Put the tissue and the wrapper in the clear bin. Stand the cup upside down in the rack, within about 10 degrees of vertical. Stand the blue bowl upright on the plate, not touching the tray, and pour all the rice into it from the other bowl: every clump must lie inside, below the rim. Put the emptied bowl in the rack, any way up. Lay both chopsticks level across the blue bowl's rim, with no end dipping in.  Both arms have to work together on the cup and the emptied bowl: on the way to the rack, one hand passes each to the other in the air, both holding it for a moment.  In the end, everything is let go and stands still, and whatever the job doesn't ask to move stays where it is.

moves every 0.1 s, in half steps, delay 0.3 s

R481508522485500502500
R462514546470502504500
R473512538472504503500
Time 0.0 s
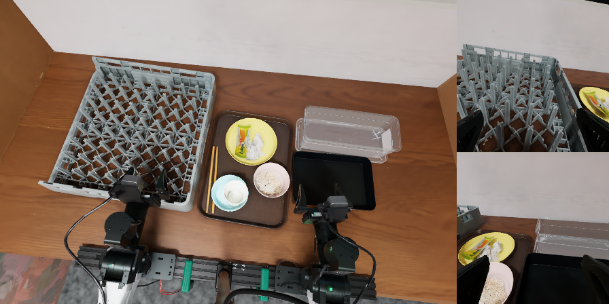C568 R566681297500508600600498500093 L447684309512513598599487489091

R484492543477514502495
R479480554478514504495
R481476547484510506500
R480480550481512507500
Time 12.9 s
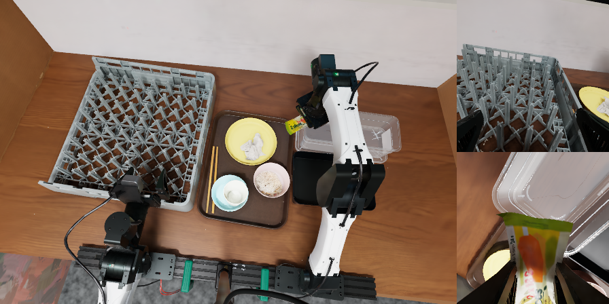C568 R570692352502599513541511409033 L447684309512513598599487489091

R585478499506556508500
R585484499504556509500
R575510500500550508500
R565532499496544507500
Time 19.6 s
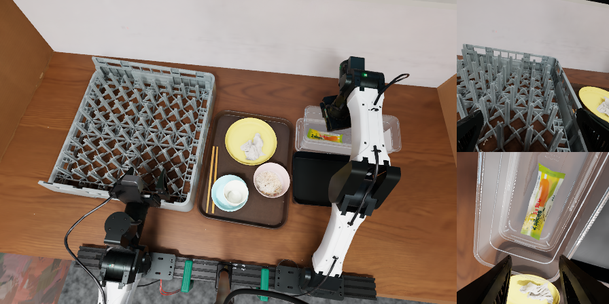C568 R582693349503600509519509402047 L447684309512513598599487489091

R430462483511442499505
R432464483509442498505
R432464483509440498500
R431464485511440499500
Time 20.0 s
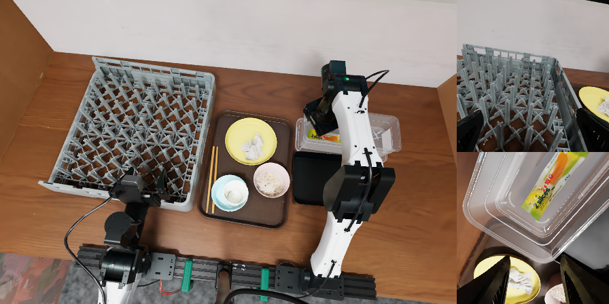C568 R570694346502600510549507413051 L447684309512513598599487489091

R431464485511440499500
R431464485510442501505
R431464485510442501505
R432466483508442500500
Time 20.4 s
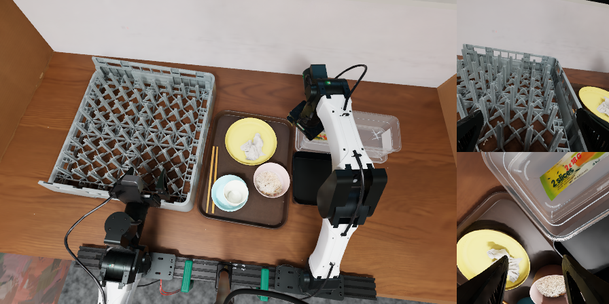C568 R559694344501600509572505431053 L447684309512513598599487489091

R432466483508442500500
R432466483508442500505
R433466481508442500505
R433468481508442500500
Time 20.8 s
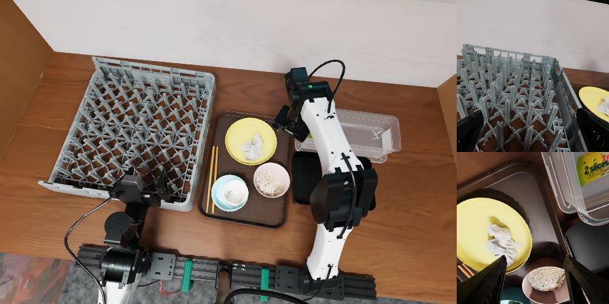C568 R549695342501600508589503454057 L447684309512513598599487489091

R433470481508442500500
R438492483506452502500
R445512487505462504500
R463512490503476503500
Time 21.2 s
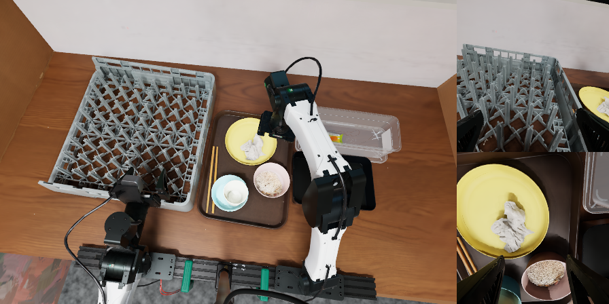C568 R538695339500600508598501481061 L447684309512513598599487489091

R475516491503486503500
R481520495503492505500
R483524493501494504500
R485518496
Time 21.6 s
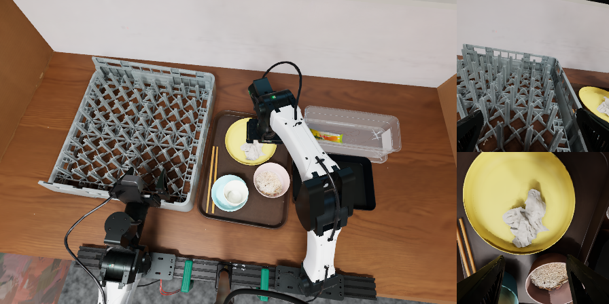C568 R531700338499600508600501496061 L447684309512513598599487489091

R485516496
R487514494499498504500
R489514495
R488516497
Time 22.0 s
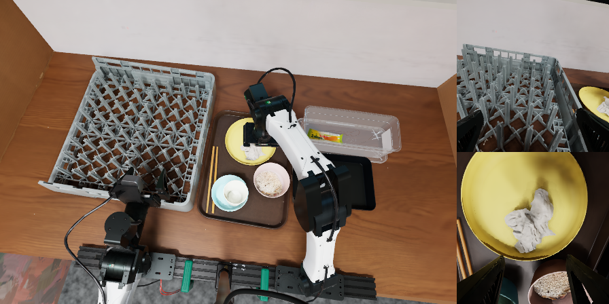C568 R529705338499600509600501497061 L447684309512513598599487489091

R489520495
R489520495495500503500
R491514495
R492506498
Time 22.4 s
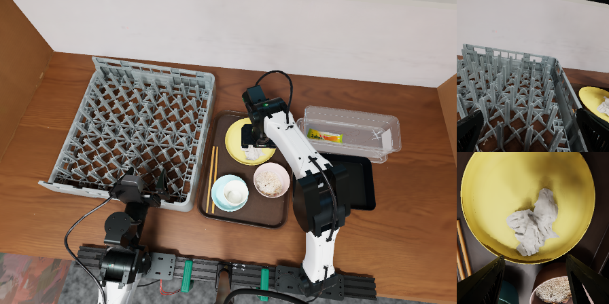C568 R528707337499600509600501498061 L447684309512513598599487489091

R492498500
R492494500
R492494500
R494494500
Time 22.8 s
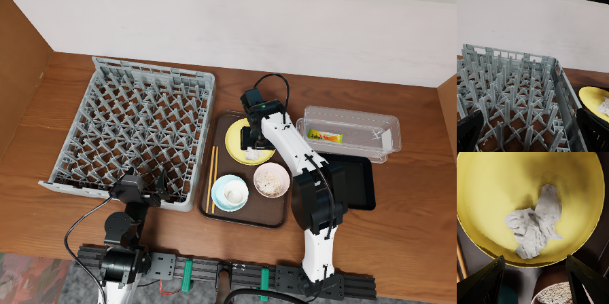C568 R527709337500600507600501499061 L447684309512513598599487489091

R494494500
R494494500
R494494500
R494494500
R494494500
R496494501
R496494501
R496494501
R498494501
R498494501
R499494502
R499496502
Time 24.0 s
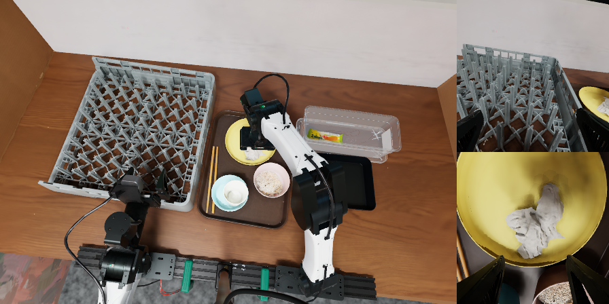C568 R527709337499600507600502498061 L447684309512513598599487489091

R499496502
R499496502
R499494502
R499496502
R499496502
R499496502
R499496502
R499496502
R500520506505500497500
R499538510505500495500
R503554503502500492500
R508560494499500489500
R513554491497500489500
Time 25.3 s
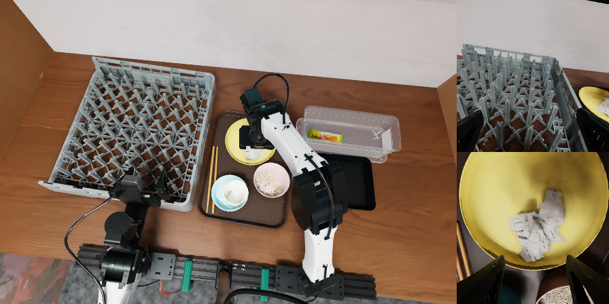C568 R525710339497599511600504498061 L447684309512513598599487489091

R514554487494500490500
R513550489494502490500
R514550487494502492500
R514550487492500492500
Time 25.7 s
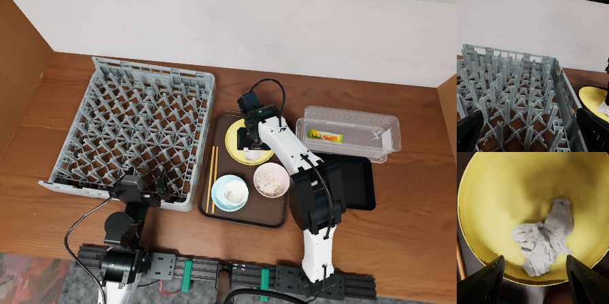C568 R525715340497599513600503499061 L447684309512513598599487489091

R514548487492500492500
R513548489494500492500
R514546487494500492500
R514540485494500492500
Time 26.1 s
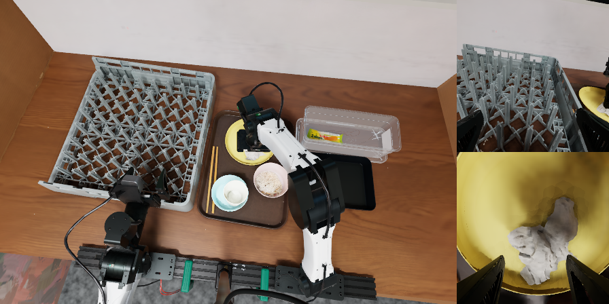C568 R525718340498599513600502498061 L447684309512513598599487489091

R514534487494500492500
R514530487494500492500
R513530489494500492500
R513530489494500492500
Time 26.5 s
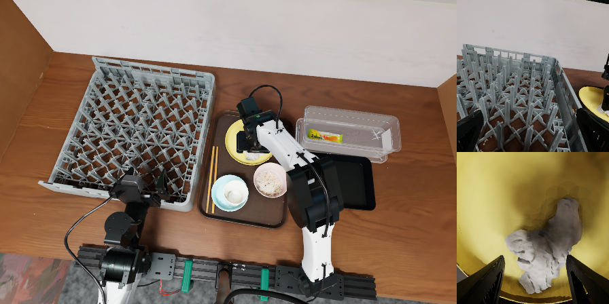C568 R525720340498599513600502498061 L447684309512513598599487489091

R513530489494500492500
R513528489494500492500
R513528489494500492500
R511524489495500495500
R509518490495500495500
R508516492495500495500
R508514492497500495500
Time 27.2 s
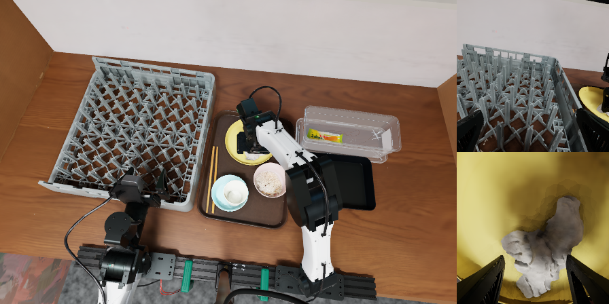C568 R525722339499599512600501498061 L447684309512513598599487489091

R508514494
R508514492497500495500
R508514492
R508514492
R508514494
R508514494
R506512493
R506512493
R505512495
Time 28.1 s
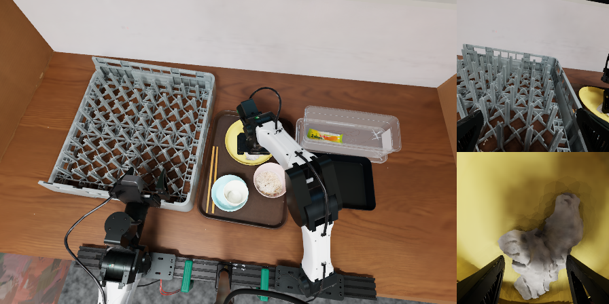C568 R526722339500599512600500498061 L447684309512513598599487489091

R505510495
R504510495
R504510495
R504510495
R505510495
R505510495
R505510495
R505510495
R505510497
R503508497
R502508499
R502506499
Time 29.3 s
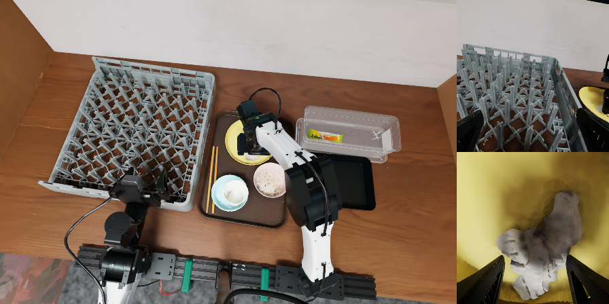C568 R526723338501599512600500498061 L447684309512513598599487489091

R502506499
R501506498
R501506498
R501504498
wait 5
R501502498498500499494
R501502498498500499494
R500500500500500500488
R500498500500500500488
R500498500500500500488
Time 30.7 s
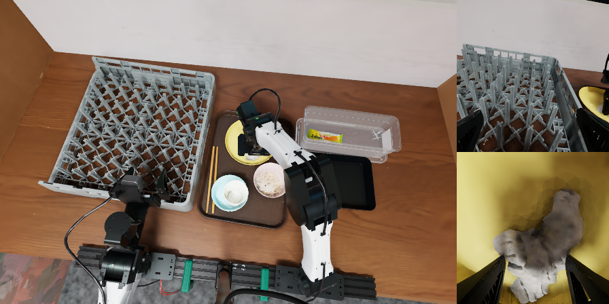C568 R526724338501599511600499498057 L447684309512513598599487489091

R500498500500500500488
R500498500500500500488
R498498499499500502488
R498498499499500502488
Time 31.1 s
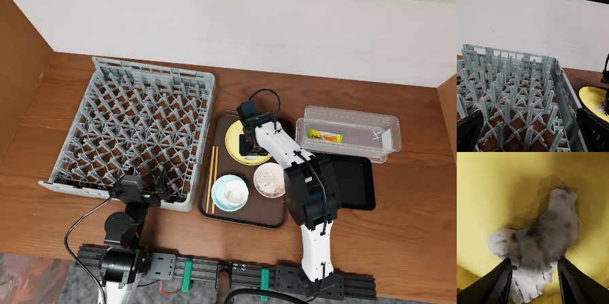C568 R527724338502599511600498498039 L447684309512513598599487489091

R498498499499500502488
R498498499499500502488
R498498499499500502488
R498498499499500502490
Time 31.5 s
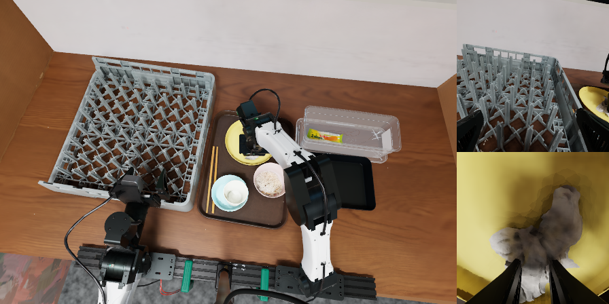C568 R527724338502599511600498498024 L447684309512513598599487489091

R496498499499500502493
R496498499499500502493
R496498499499500502494
R496498499499500502495
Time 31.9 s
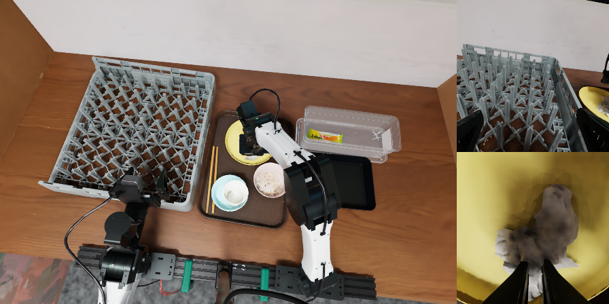C568 R527724338503599511600497498011 L447684309512513598599487489091

R496498499499500502504
hold
hold
hold
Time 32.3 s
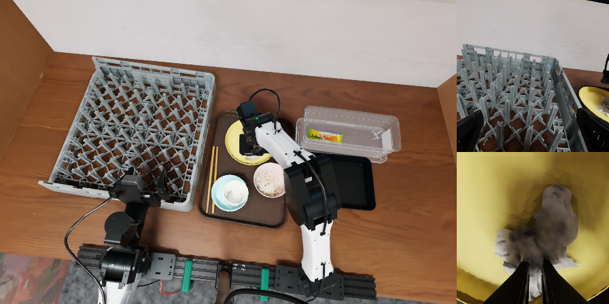C568 R527724338503599511600497498011 L447684309512513598599487489091

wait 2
R500454500
R502408501499498502500
R515372513506486502500
R528346535517474505500
R550338537520460503500
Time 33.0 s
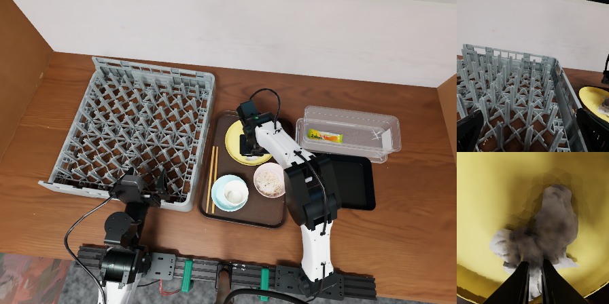C568 R528722334504600504600496498011 L447684309512513598599487489091

R570338538520454503500
R587360537518448501500
R595378532519444499500
R598408527516444494500
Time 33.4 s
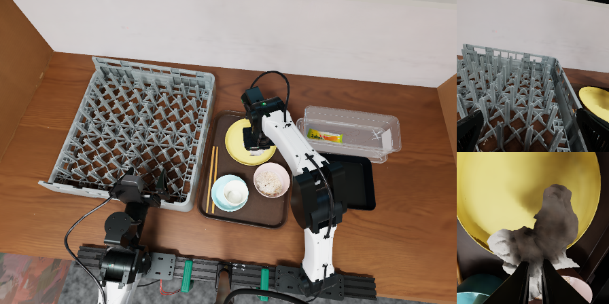C568 R532703337501600504599498512011 L447684309512513598599487489091

R599428523517446492500
R586444520515454492500
R587452516515456490500
R593456517516456488500
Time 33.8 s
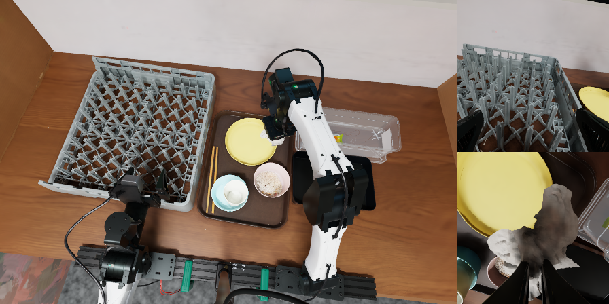C568 R546692340500600506594498535011 L447684309512513598599487489091

R597460517516458488500
R603462516514460485500
R604464514514458485500
R602464514515460483500
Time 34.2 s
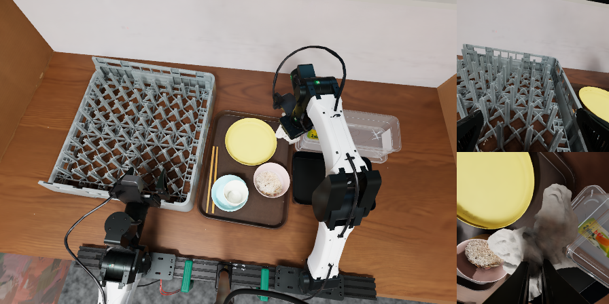C568 R558691342501600506585496552011 L447684309512513598599487489091

R604466514515458483500
R606468513514458481500
R604468512512460480500
R606470515512460480500
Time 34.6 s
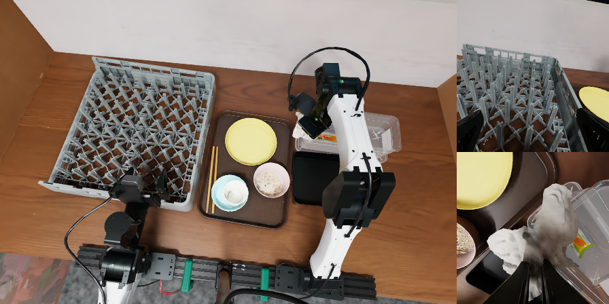C568 R571691343502600509575493566011 L447684309512513598599487489091

R607474517512458480500
R605484517507460481500
R606492513505460481500
R608498513503460480500
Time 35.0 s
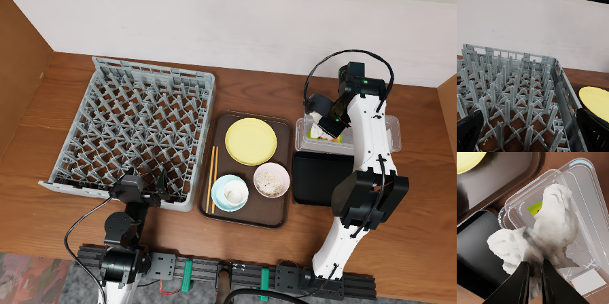C568 R585689345504599514561486578011 L447684309512513598599487489091

R604498512503460480500
R606496513503460480500
R607494511503458480500
R603496510503460482500
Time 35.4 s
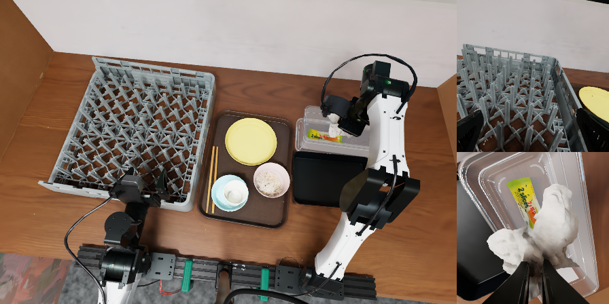C568 R599689346507598517546482587011 L447684309512513598599487489091

R604504508500460484500
R600514505500460485500
R576514502499468487500
R554536498496476493500
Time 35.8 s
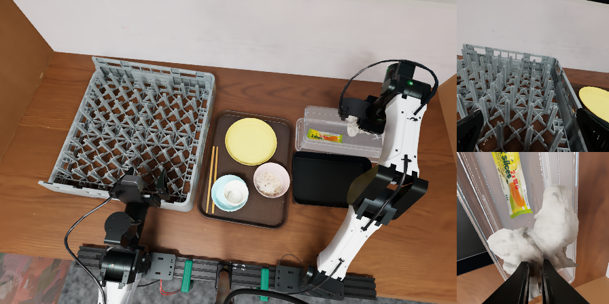C568 R614690349510597520529478593011 L447684309512513598599487489091

R537554502495482496500
R527546501494488498500
R521562491489494501500
R520568489489498503500
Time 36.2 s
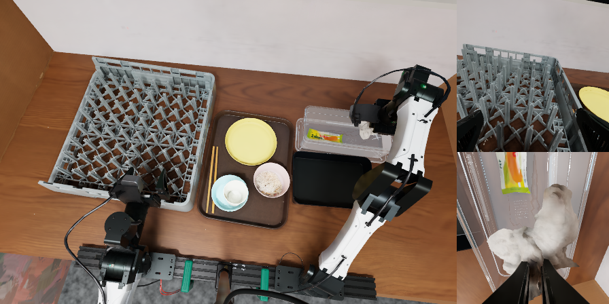C568 R622695350511597521516478596011 L447684309512513598599487489091

R520570489489500503500
R518554486491500502500
R518544486494500500500
R520536487494500500500
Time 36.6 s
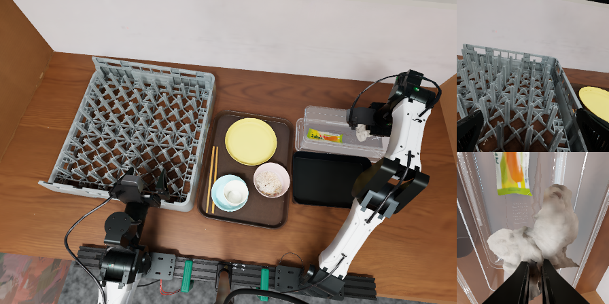C568 R622704351508598517514482597011 L447684309512513598599487489091

R520536489494500500500
R520536489494500500500
R520532489
R520530489
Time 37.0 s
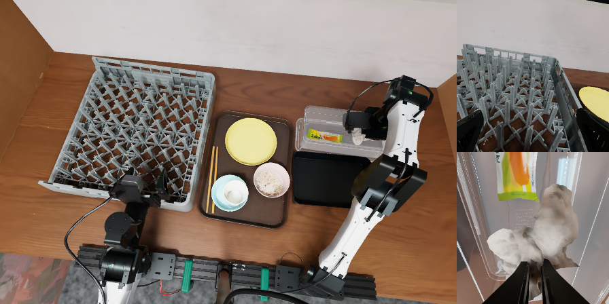C568 R622709350507599514514485598011 L447684309512513598599487489091

R520530487494500500500
R520528487494500500500
R520526489
R522514489
